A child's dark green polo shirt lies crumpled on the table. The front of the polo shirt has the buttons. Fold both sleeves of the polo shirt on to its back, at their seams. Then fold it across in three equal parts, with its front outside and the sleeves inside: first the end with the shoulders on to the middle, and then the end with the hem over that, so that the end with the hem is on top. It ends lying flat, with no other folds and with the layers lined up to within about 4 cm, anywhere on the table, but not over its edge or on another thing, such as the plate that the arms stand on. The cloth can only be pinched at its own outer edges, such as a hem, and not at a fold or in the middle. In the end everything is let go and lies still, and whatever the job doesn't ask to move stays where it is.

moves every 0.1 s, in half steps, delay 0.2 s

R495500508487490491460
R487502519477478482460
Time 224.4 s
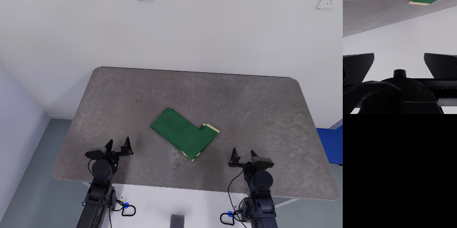C556 R584709343496518598403474501088 L443706353514513598410543507088

R478496532466462468473
R471496538459452461492
R467504543455448457500
R467516543453448457500
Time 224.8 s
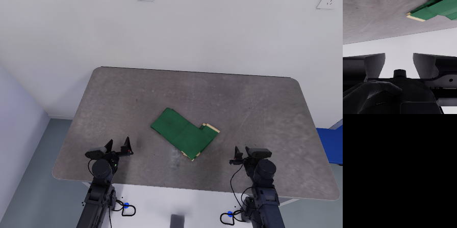C556 R581710347485539591401486490048 L443706353514513598410543507088

R465522545451450457500
R465526545449450456500
R465532545449450456500
R467536544447450456500
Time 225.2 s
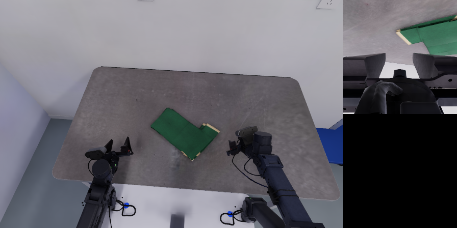C556 R575712357474570566409504459047 L443706353514513598410543507088

R465544547447450456500
R465548549447452456500
R467560544449456460500
R469570540451460463500
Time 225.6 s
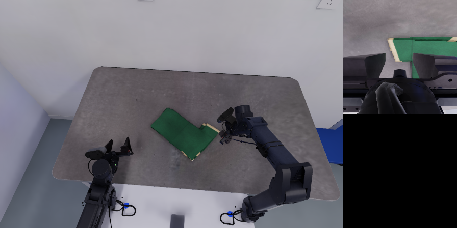C556 R567718369481593531429509430047 L443706353514513598410543507088

R478568526462470471500
R485562515470478480500
R494534504483490489500
R500516496492496497500
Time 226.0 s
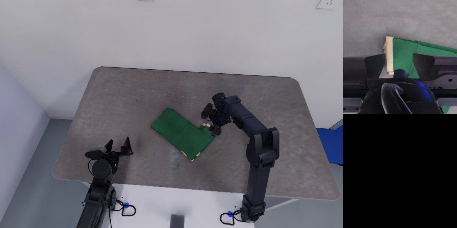C556 R561730379498600504449502414047 L443706353514513598410543507088

R501504492
R502504494
R502504494
R502504494
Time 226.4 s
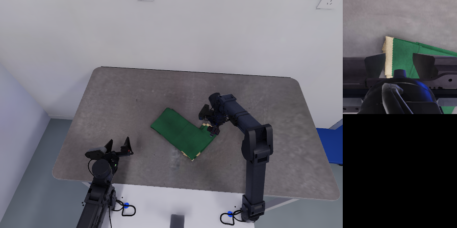C556 R560732379501600500452500412047 L443706353514513598410543507088

R502504496
R500504496
hold
hold
hold
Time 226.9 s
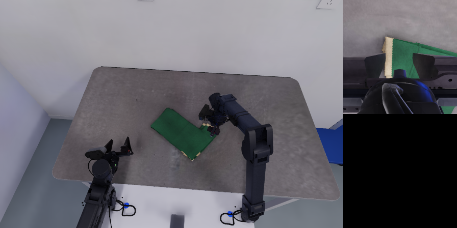C556 R560733379501600499452500412047 L443706353514513598410543507088

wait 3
R494514504500500500505
R488526507500500500505
R487526509
R487518509
R492508507
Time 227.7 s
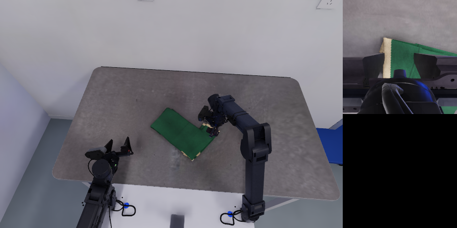C556 R560736379501600498453498412051 L443706353514513598410543507088

R496502504
R496500504
R496500502
R498500502
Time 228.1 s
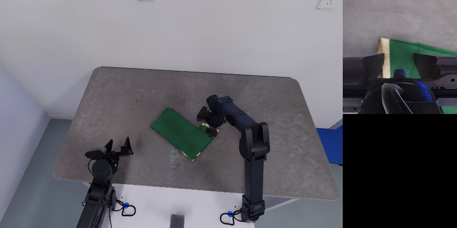C556 R559738379501600498453499412051 L443706353514513598410543507088

R498500502
hold
hold
hold
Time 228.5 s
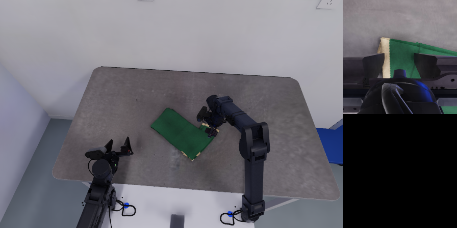C556 R559738380501600498452499412051 L443706353514513598410543507088

hold
hold
hold
hold
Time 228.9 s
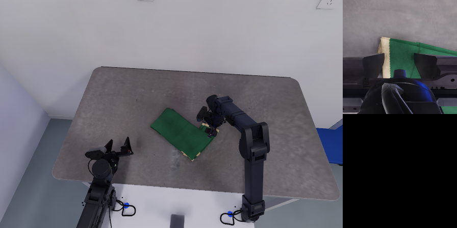C556 R558738380500600499452499412051 L443706353514513598410543507088

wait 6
R505494508
R507492514
R509492517
R511496511
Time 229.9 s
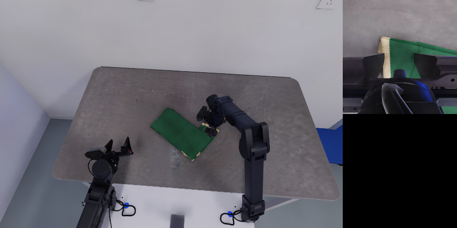C556 R558737381500600499452499412051 L443706353514513598410543507088

R509504507
R509508507
R509512509
R509510509
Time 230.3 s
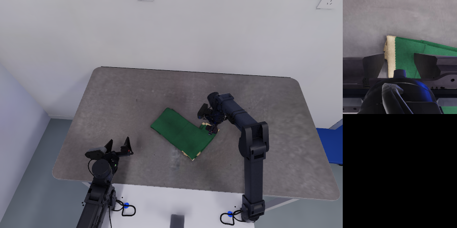C556 R559736383500600500452500412051 L443706353514513598410543507088

R506506506498500498460
R502502504498500498460
R502502500498500500463
R504506496498500500481
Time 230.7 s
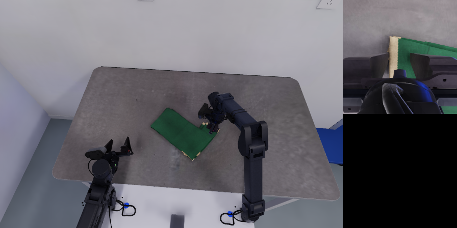C556 R560737385500600499452500412028 L443706353514513598410543507088

R502504498498500500489
R502502498498500500489
R502502500500500500489
hold
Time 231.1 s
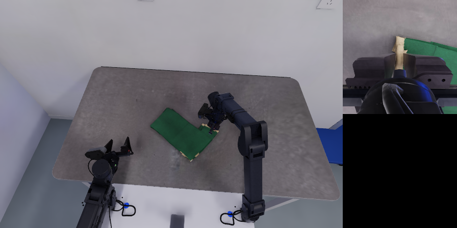C556 R560738385501600499452499412012 L443706353514513598410543507088

hold
hold
hold
hold
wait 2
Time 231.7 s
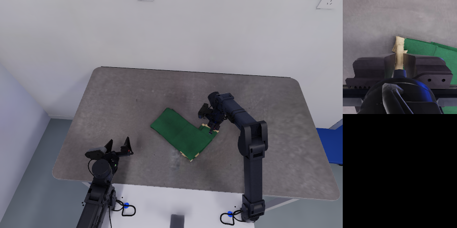C556 R560738385500600499452499412012 L443706353514513598410543507088

hold
R496472498507486491490
R490444497517472485490
R480408495530456476490
R470388496540446471490
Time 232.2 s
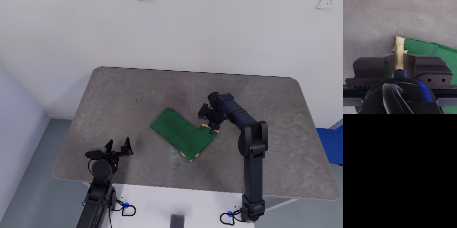C556 R561736384503600501456502410012 L443706353514513598410543507088

R464388497544444465490
R464392497545446463490
R464402497547448460490
R460408499549450458490
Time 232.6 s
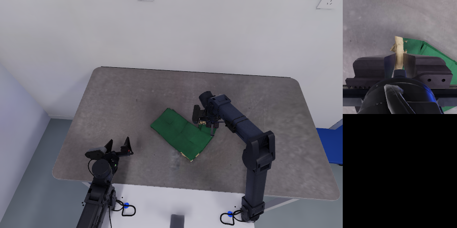C556 R555717382517595527492529405012 L443706353514513598410543507088

R452410499551454456490
R448406498553456456490
R439392494555466456490
R433378493557474456490
